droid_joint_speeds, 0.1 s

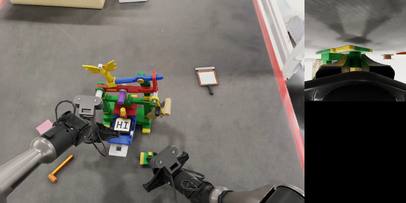R joints 41 109 -32 -3 -41 2, 311 -24 40, 61 57 -55, -68 73 1, 22. L joints -26 102 -67 12 41 -30, 374 153 93, 40 -2 -91, 8 100 2, 16. Camera 22 -23 795, 56 0 -83, 1 -100 0

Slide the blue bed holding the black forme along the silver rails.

[0.00, 0.00, 0.00, 0.00, 0.00, 0.00, 1.00, 0.00, 0.01, -0.07, 0.00, 0.09, 0.03, 1.00]
